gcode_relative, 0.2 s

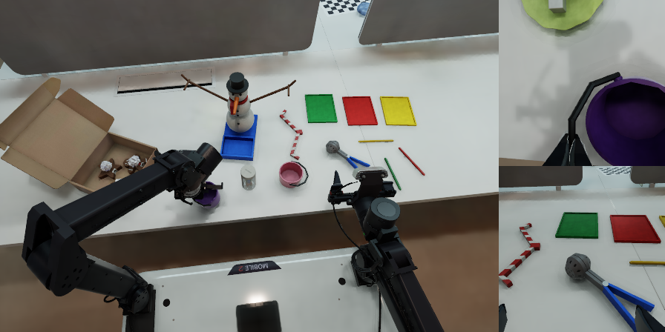R 239 -303 117, 97 -4 -22, -5 -100 -2, 88. L 256 152 90, 31 17 -93, -5 -98 -20, 4. Camera -101 5 824, 49 -3 -87, -11 -99 -2

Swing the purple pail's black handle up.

T2 G91 G1 X-1.2 Y3.6 Z-8.8 A-6.5 B-2.0 C0.4 S0.0
